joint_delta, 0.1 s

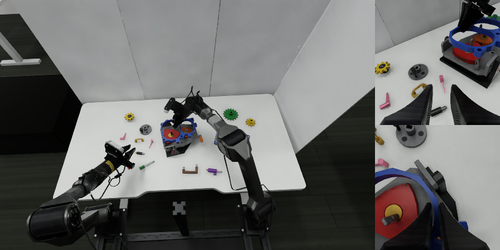R joints 32 135 -116 19 55 -45, 453 31 111, 19 47 -86, 92 -40 -1, 7. L joints 9 66 -10 60 -40 -28, 271 223 157, 78 -44 -44, -53 -84 -12, 20. Camera -154 -43 970, 56 1 -83, -2 -100 -2

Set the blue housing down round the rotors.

R501500500499501503493 L500500500500500500501
